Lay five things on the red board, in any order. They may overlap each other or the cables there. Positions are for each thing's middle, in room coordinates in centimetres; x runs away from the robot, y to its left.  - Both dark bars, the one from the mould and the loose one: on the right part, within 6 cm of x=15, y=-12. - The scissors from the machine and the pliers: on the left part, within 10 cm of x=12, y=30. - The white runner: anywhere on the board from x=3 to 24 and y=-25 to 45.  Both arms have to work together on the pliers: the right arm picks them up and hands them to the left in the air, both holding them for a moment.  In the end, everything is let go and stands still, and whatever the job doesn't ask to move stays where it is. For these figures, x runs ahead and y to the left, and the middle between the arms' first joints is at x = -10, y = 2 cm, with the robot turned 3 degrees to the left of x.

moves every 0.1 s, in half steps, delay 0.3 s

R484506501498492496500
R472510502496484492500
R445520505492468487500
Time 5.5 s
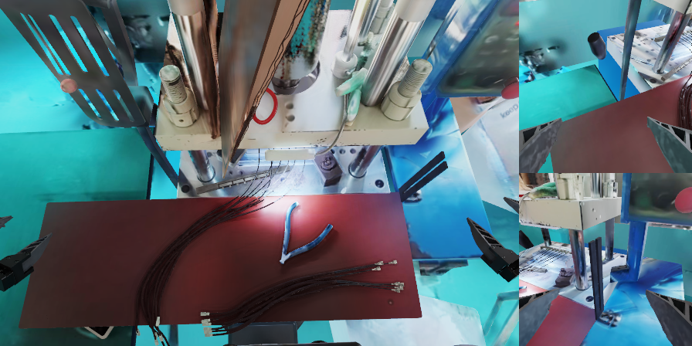C564 R596628291458527587590502543082e586618169 L402631284529560574593499464083e410587163

R425528505490456483500
R409534506485448480491
R404538507485442477491
R398538508486440475491
R397538507486440475495
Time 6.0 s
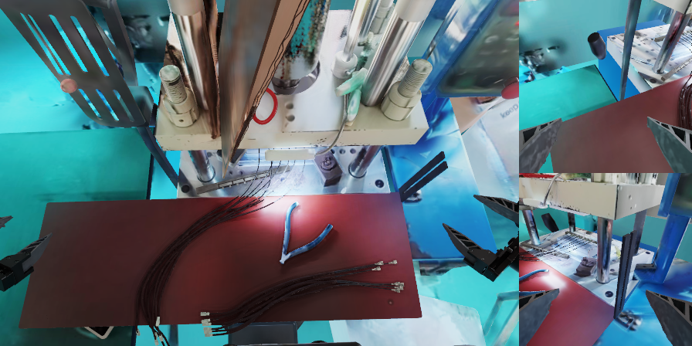C564 R582634292440538570574496567079e596614176 L402631284529560574593499464083e410587163

R398536506486438475493
R397536507484438474495
R409534506486444475494
R418530505488448479500
R440522504492462484500
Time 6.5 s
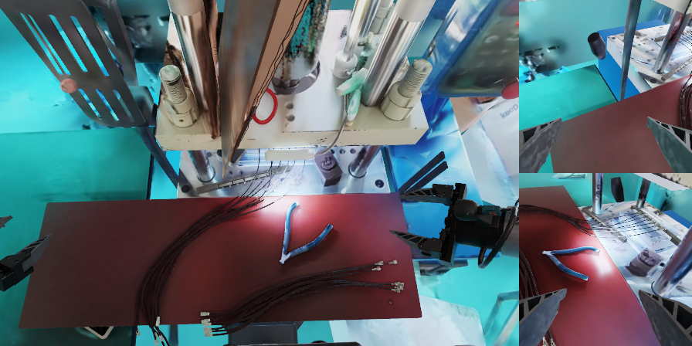C564 R558643293424559527531495595066e614603198 L402631284529560574593499464083e410587163

R459516503495474487500
R480508500497488493500
R493502500
hold
hold
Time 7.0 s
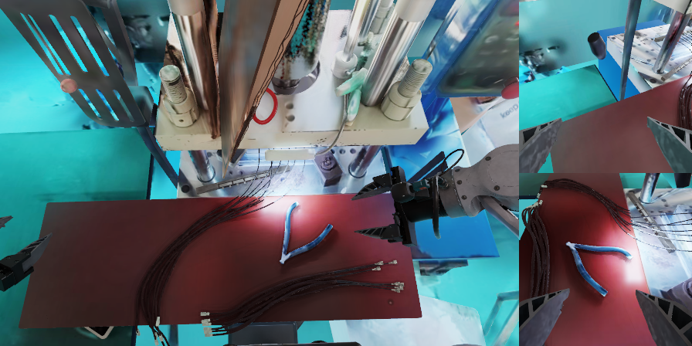C564 R544648294428570502502500600062e623591223 L402631284529560574593499464083e410587163

hold
R496504499501492496495
R491508496501484491495
R483514490506470482489
R475520487507460476491
R466524483508450471485
R464526479508444469490
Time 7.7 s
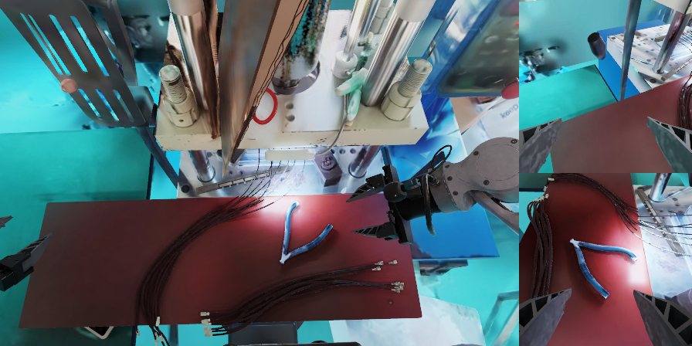C564 R543650293433574496492498600055e621586231 L402631284529560574593499464083e410587163

R465524480508446469487
R468520482508452471492
R476516485505464479492
R482512487502476487500
R490506493500488493500
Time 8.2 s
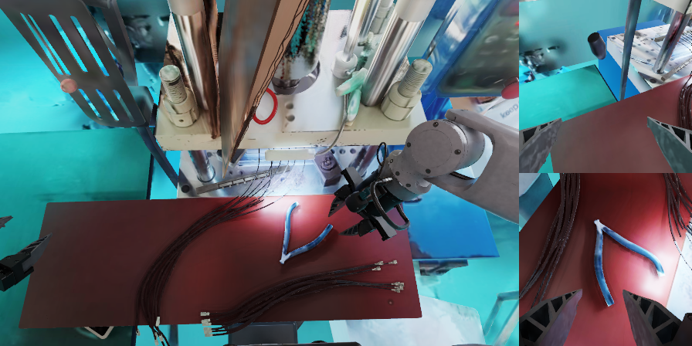C564 R535655290459589480451498587034e616574251 L402631284529560574593499464083e410587163

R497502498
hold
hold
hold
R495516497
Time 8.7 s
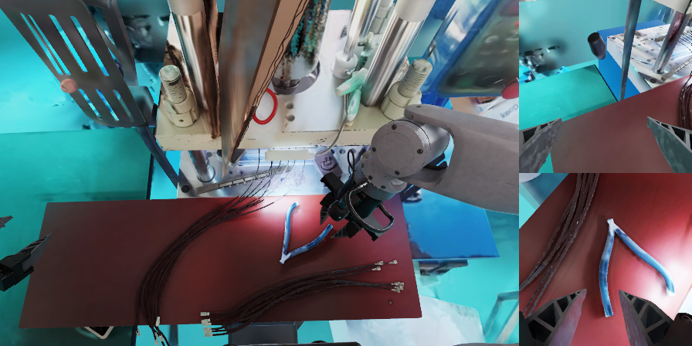C564 R533657289467591476442500582030e611570259 L402631284529560574593499464083e410587163

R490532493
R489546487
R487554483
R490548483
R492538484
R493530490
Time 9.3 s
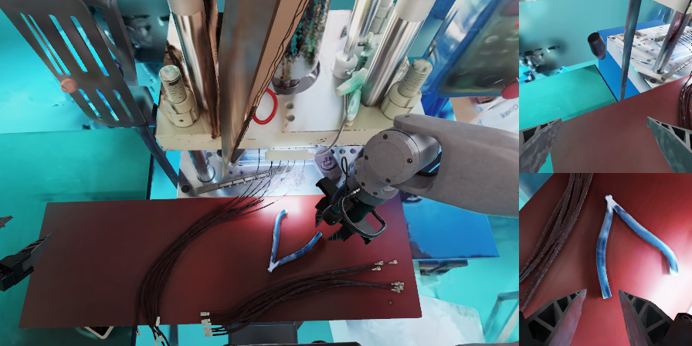C564 R531663288467592478443499582030e610572262 L402631284529560574593499464083e410587163

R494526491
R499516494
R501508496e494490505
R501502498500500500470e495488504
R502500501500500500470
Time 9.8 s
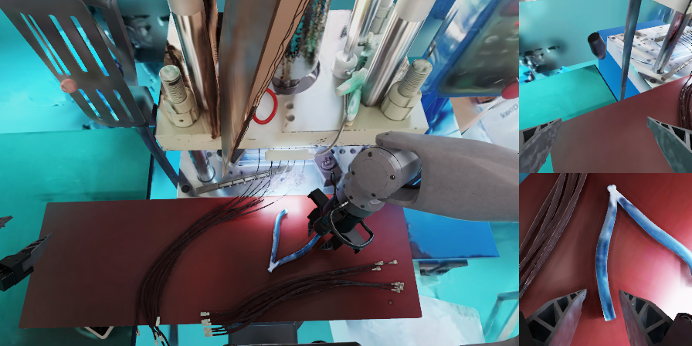C564 R529670286467591477442500582030e608574265 L402631284529560574593499464083e410587163

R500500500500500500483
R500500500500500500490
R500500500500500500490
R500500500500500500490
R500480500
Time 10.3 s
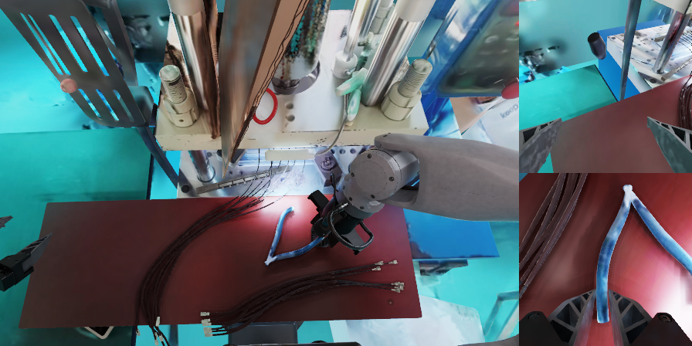C564 R529671286467591476442500582011e607573266 L402631284529560574593499464083e410587163

R500458500
R499446502
R497446505
R497466505
R497486505
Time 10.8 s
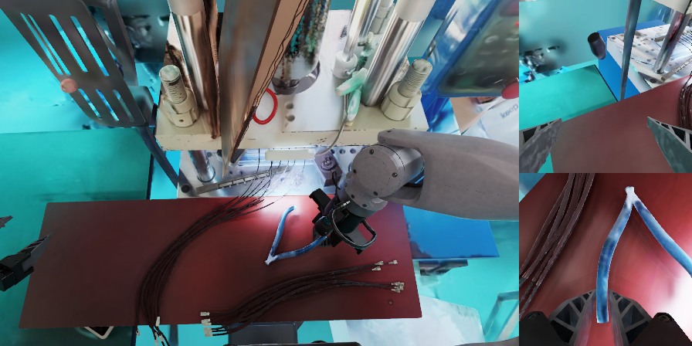C564 R529665285468591475442501582011e608571265 L402631284529560574593499464083e410587163

hold
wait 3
R483490500502508501490 L519502501500508500500
R468484500502516501490 L536504501499518502500
R445474498502528501490 L573508501499534502489
R429468496500536500490 L598510501498544503489
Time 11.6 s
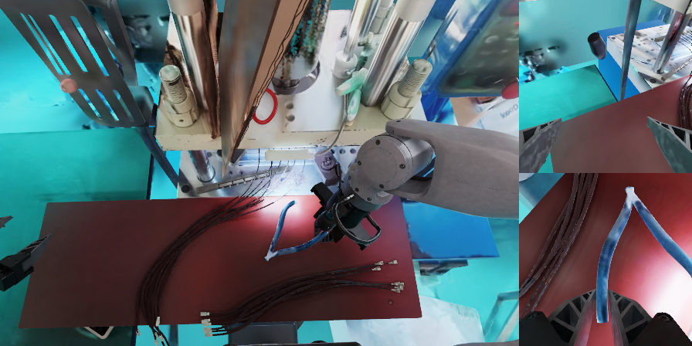C564 R528661286467591477444500583011e608570263 L403631284529560574593499464083e410587164

R440472494500526500490 L619512502496554502483
R457482494500516500490 L629512501496560502489
R478494497500508500490 L632514501498558503485
R492500497 L632514501498554503490
L636518499497550505487
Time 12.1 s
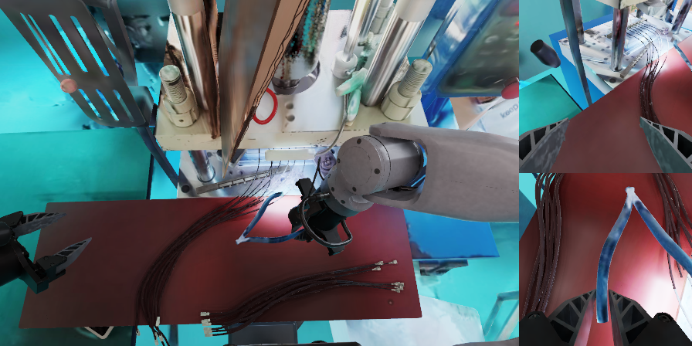C564 R515654286461591487467500595011e606568265 L428634284555563556571500430063e401585173

L634520498497546505492
L636520496497540505489
L634522498497536505493
L634524498497534505491
L633524497497532505494
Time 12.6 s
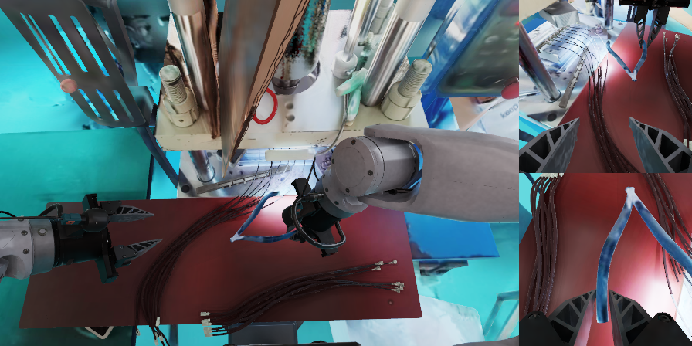C564 R514654285461591487468500595011e606568266 L460638285569566529538501408045e388585196

L622522491497528505492
L610518483498526506495
L578514487499520504495
L555510492499514502500
L526506499
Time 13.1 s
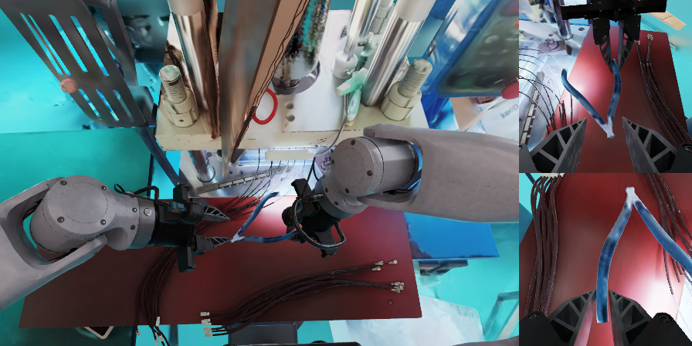C564 R514654285461591487468500595011e606568266 L490643285570570511515501401032e383587228

L510502497
hold
hold
L513518499500508500500
L523534499500516497500
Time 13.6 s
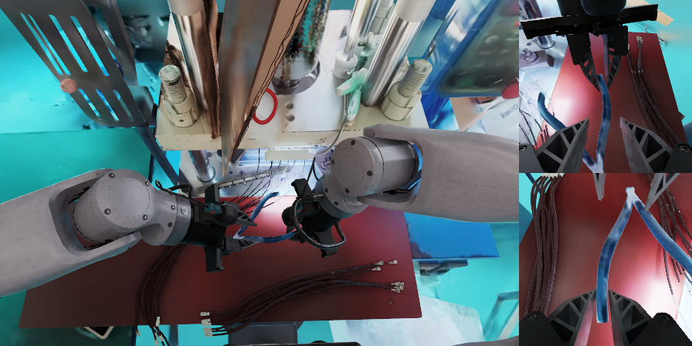C564 R514654285461591487468500595011e606568266 L497644284570571507509500400030e385588242

L527540497498514499500
L524538497498508499500
L525530496
L520528497
L512516497
L504506498
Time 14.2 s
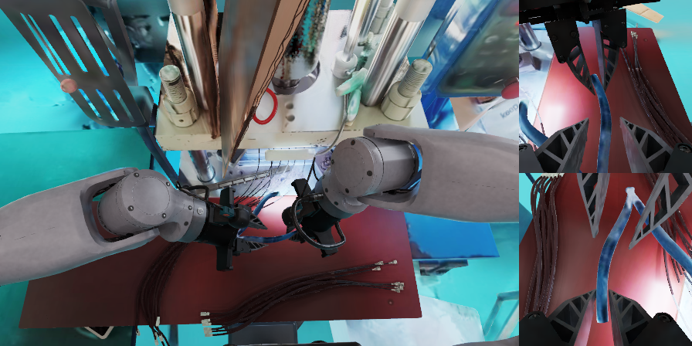C564 R514654285461591487468500595011e606568266 L503652284572570501501501400030e388590249

L500502500500502500470
L500500500500502500470
L500500500500500500482
L500500500500500500487
L500500500500500500487
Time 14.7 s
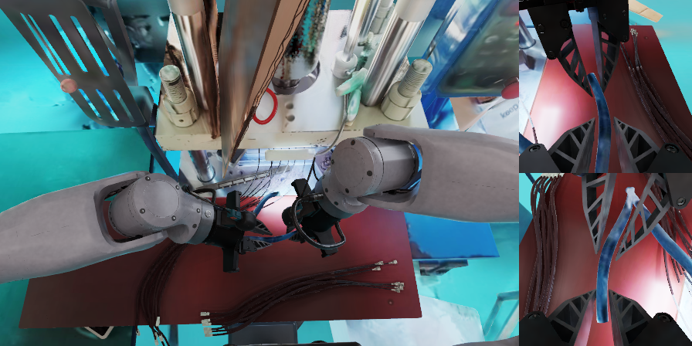C564 R514654285461591487468500595011e606568266 L504654284572570500500500400015e390591251

L500500500500500500487
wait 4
R500500500500500500520
R500500500500500500520
R500500500500500500516
hold
hold
hold
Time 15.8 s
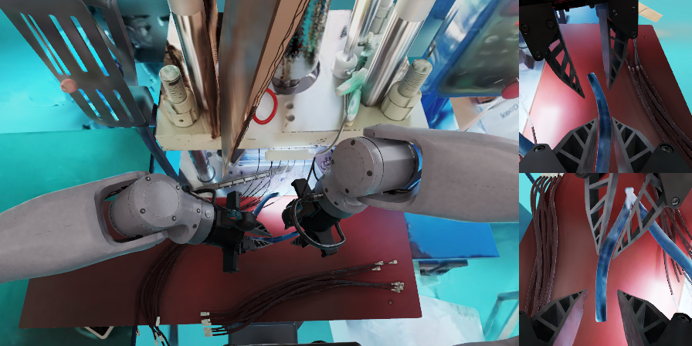C564 R514654285461591487468500595028e606568266 L504654284572570500500500400013e390591251

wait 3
R504484501
R510470503
R521454508501506506500 L480498500
R530446509500512510500 L460498501
R541450507498526523509 L419500496500496500490
R548458505496538534509 L392500489500494500490
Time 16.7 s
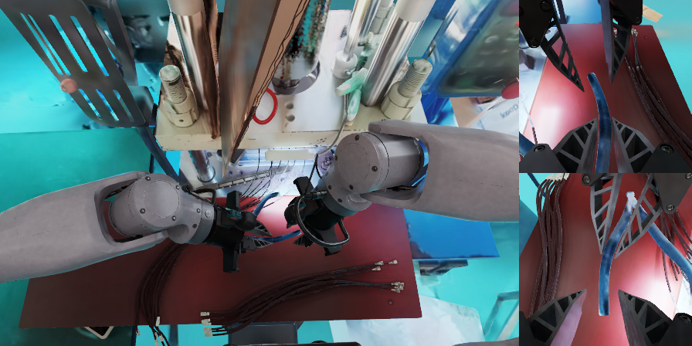C564 R516650285461591486468500595029e609570260 L503654283572570500500500400013e388590247

R549464503494540535510 L373504475499486502490
R545466505495536531506 L367506459499480502490
R532476503498526523505 L366506451497478500490
R523484502498520516500 L364508450497478500490
R511492498499510509500 L363510451497476500490
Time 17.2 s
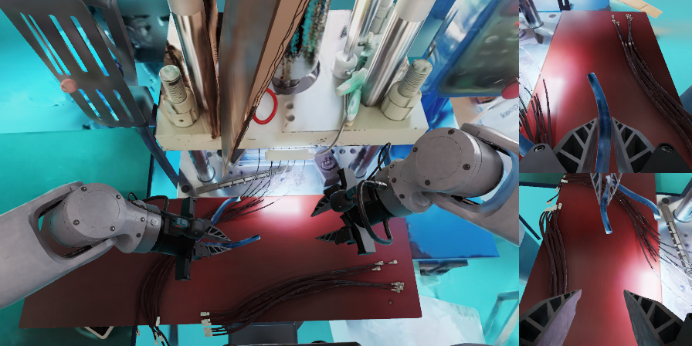C564 R525640286441580495491499600041e620579239 L481654280571570503504501400013e383587225

R504496501 L363510451497476500490
L363524458497482500490
L362538466499486502490
L383548475497490500490
L401550481497494500490
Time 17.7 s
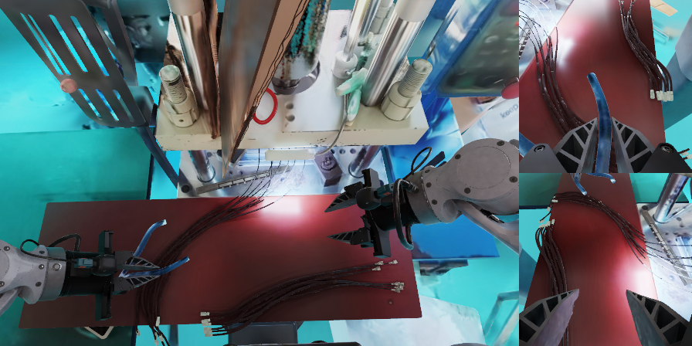C564 R529637286433574501502500600044e623588227 L448655268571569514519500402013e389583189

L440546487
L469542492
L492536494
L496534495
L501520496497500500515
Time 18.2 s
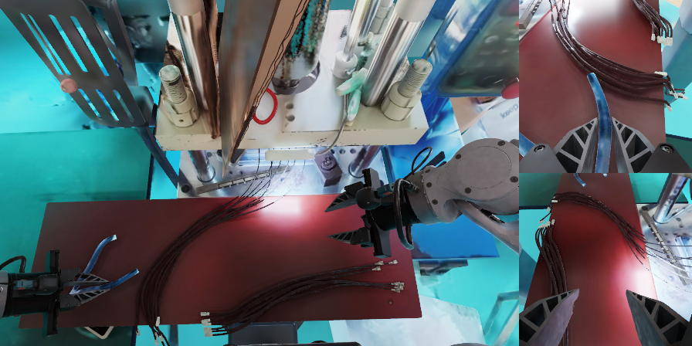C564 R529637286433574502502500600044e623588226 L424665264569570518525500403013e391582186

L501508496497500500515
L501502496500500500513
L501502496
L501502496
L501502496
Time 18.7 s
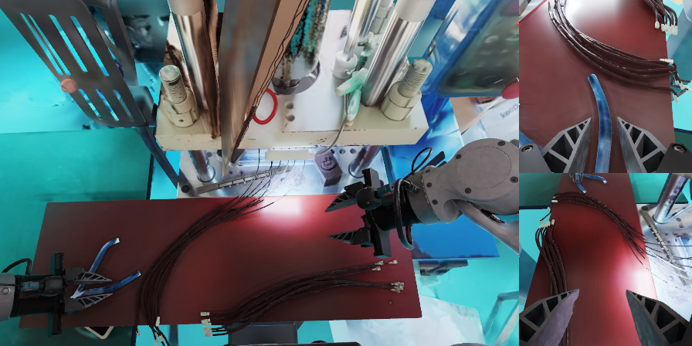C564 R529637286433574502502500600044e623588226 L424670263569570518525500403025e390582188

hold
hold
hold
hold
hold
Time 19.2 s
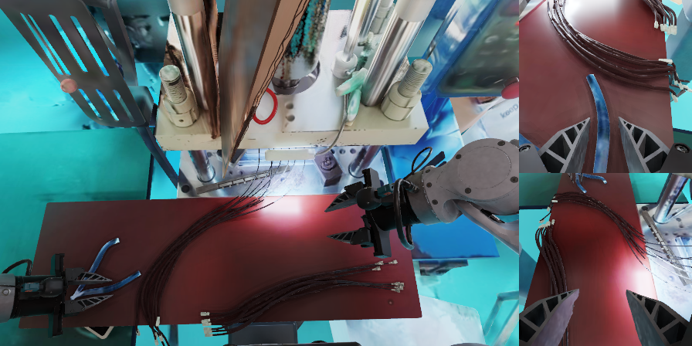C564 R529637286433574502502500600044e623588227 L424670263569570517525500403027e390582188

Re499500502
R499498502e500500503
R498496503e500500503
R497492505500502500500e500500503
R495488507502504501500e500500503
R494486508e500500503
R493484507500502503500e499500504
R493484507500504503500e499500504
R493480513e499500504
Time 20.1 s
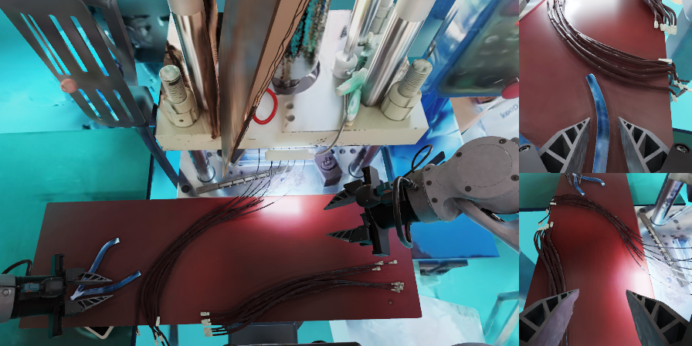C564 R528635287432574503503499600044e623588227 L424670263569570517525500403027e390582188

R493478510500504503500e501500506
R492478511502506501500e499502504
R492476514503506502500e499502504
R492472511503504502500e499500504
R493472510502504501500e499498504
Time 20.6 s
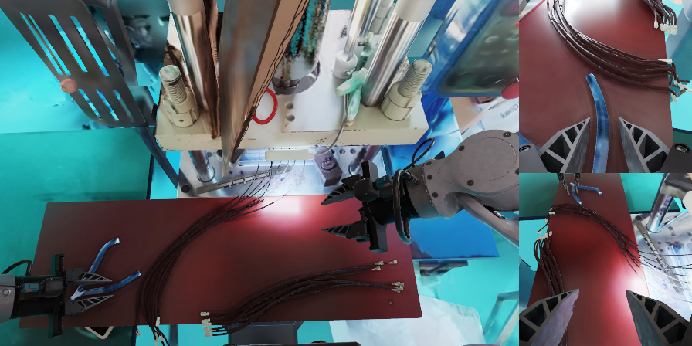C564 R526631289431572505507500600044e623588228 L424670263569570517525500403027e390582188

R495472511502506501500e499498504
R496470512504506501500e499500504
R495468511504506501500e499498504
R494472508502506501500e499496504
R497474508502506501500e499496504
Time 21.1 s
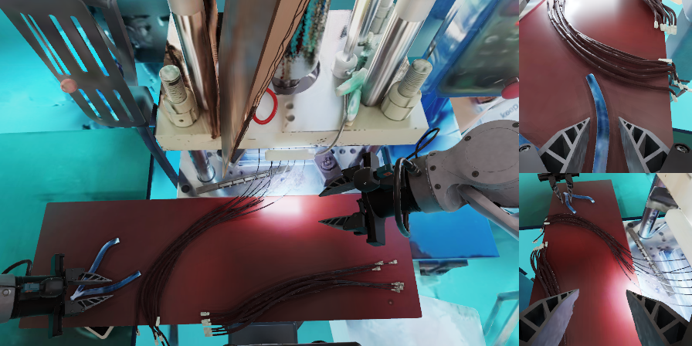C564 R524625291430571508511499599044e622587229 L424670263569570517525500403027e390582188

R499474509503506500500e499502504
R495474507502506501500e499498504
R500484503498506499500e499500504
R500488500496506499500e499506504
R499482502497506500500e499504504
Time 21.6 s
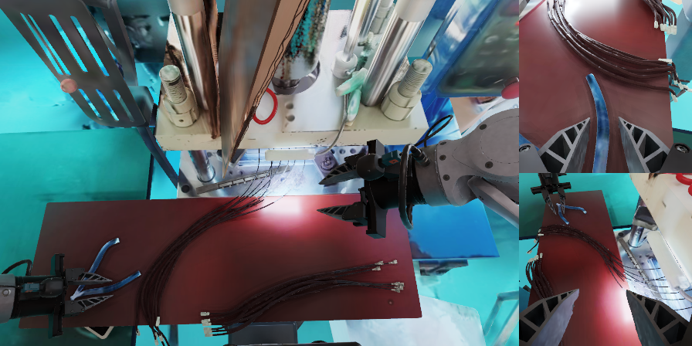C564 R523618293429570513516498599044e622586229 L424670263569570517525500403027e390582188

R502484501498506499500e500504503
R502486501498506499500e500504500
R502484501500506500500e500504500
R502482501499506502500e500504500
R502482501e500502500
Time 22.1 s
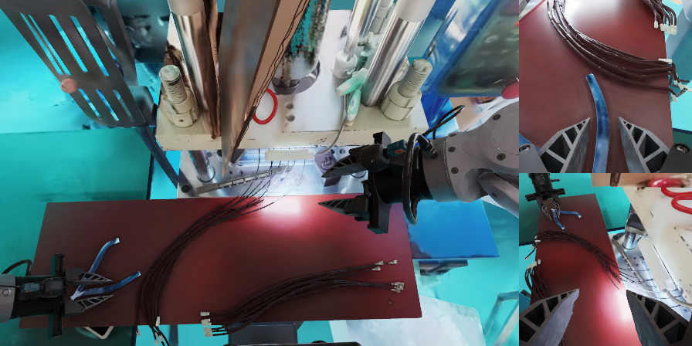C564 R523614293430570516521499598044e622584229 L424670263569570517525500403027e390582188

R502482501500504500500e500498500
R503482502500506500500e500498497
R503482502e500498497
R502484501500504500500e500498497
R502486501e500498497
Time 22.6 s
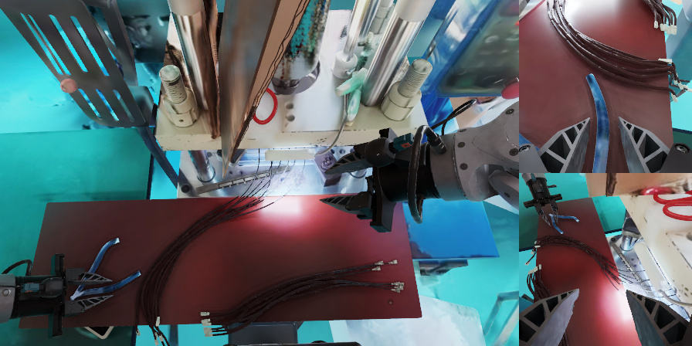C564 R524610293431570519526500597044e622584229 L424670263569570517525500403027e390582188

R502488501502504501500e501498496
R502490501e501498496
R501494498e500496497
Re500494497
R500500500497502500500e500494497
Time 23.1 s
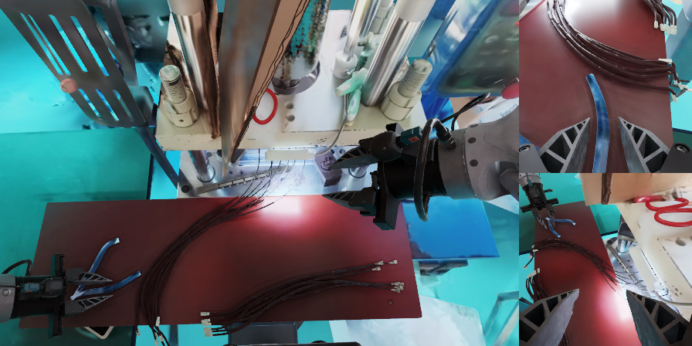C564 R524606294431569521529499596044e623585229 L424670263569570517525500403027e390582188

Re500494497
hold
hold
hold
hold
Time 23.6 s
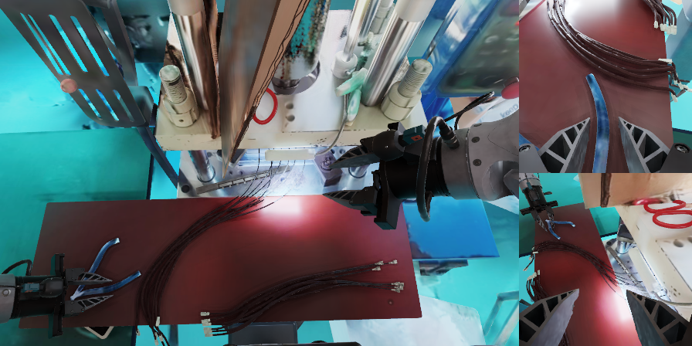C564 R524606293431569521529500596044e623585229 L424670263569570517525500403027e390582187

L499482502
L498464503
L508450523
L523444541500500503500
L551460573501500506500
L575478595501500506500
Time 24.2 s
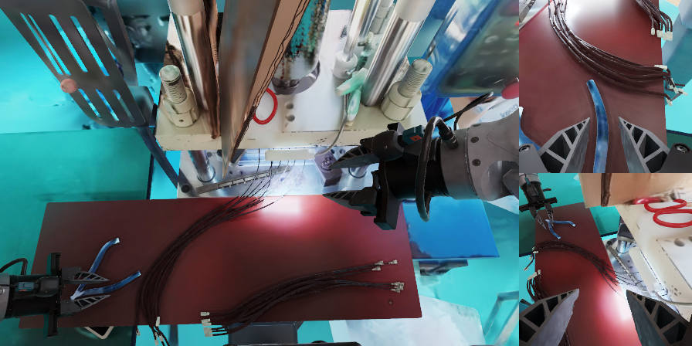C564 R524606293431569521529500596044e623585229 L424665264569570517525499403027e390582189

L590486604501502506500
L590488604500502507500
L586490596501504506500
L583490591501504506500
L572496581
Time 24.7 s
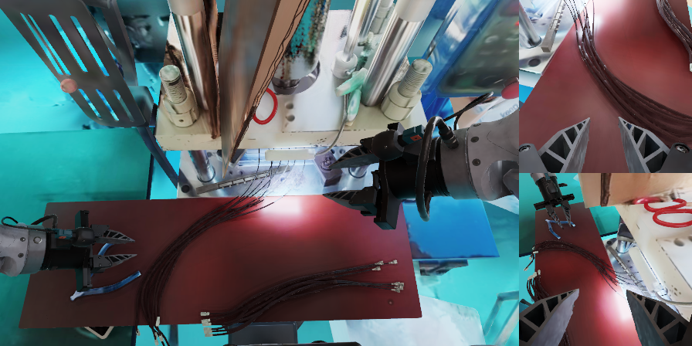C564 R524606293431569521529500596044e623585229 L440660286564574518528499404027e385585203

L570500574500502503500
L563506567499502504500
L563506563
L550504550500502503500
L538504537
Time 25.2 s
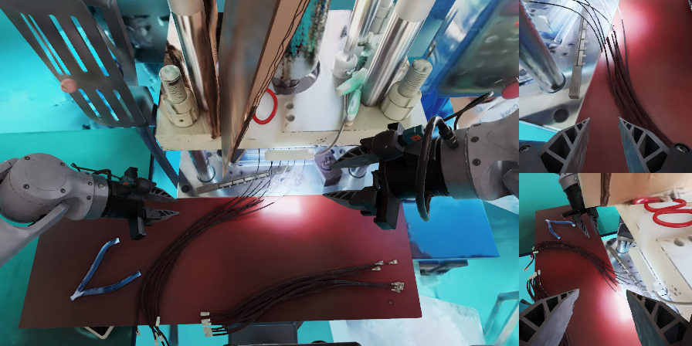C564 R524606293431569521529500596044e623585229 L456660304562576517528499404027e383587226

L519502518
L508500506
hold
hold
L503510510
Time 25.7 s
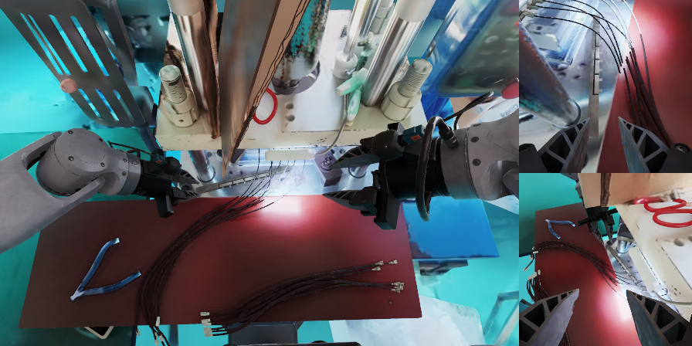C564 R524606293431569521529500596044e623585229 L466661313561577517526500404027e385589241

L507522517
L508530516
L506534509497500500500
L502530504
L502526501
L502514501
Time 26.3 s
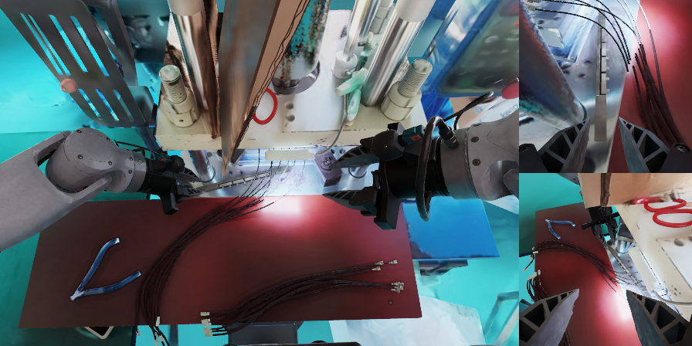C564 R524606293431569521529500596044e623585229 L467666316561578517527500404027e386590244

L501506498
L502500501502500501472
L500500500502500501472
L501500498500500500484
L500500500500500500488
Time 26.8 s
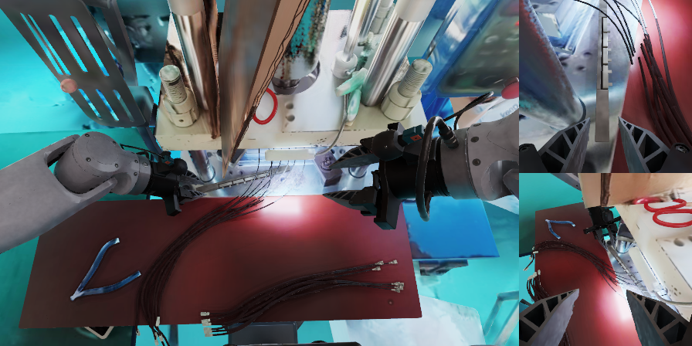C564 R524606293431569521529500596044e623585229 L467669316560578517527500404016e387591246

L500500500500500500488
L500500500500500500488
L491500489500496500490
L483498476500492500490
L462498468500490500490
L446498466498492499490
L434500468500492500490
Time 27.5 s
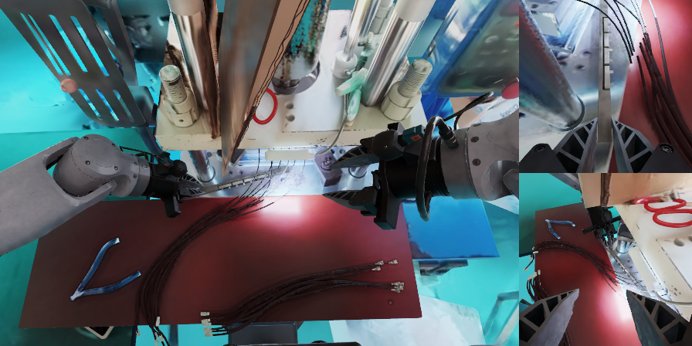C564 R524606293431569521529500596044e623585229 L465669314560578519529500404013e386590242

L434500468500492500490
L437500467500494500490
L439502471500494500490
L450504477
L458506480500496500490
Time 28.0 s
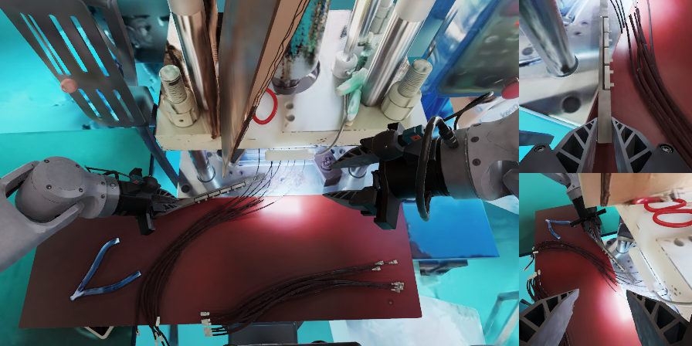C564 R524606293431569521529500596044e623585229 L452669307559578521535499406013e383588229

L477506488500496500516
L491504496500498500516
L498502499500500500513
hold
hold
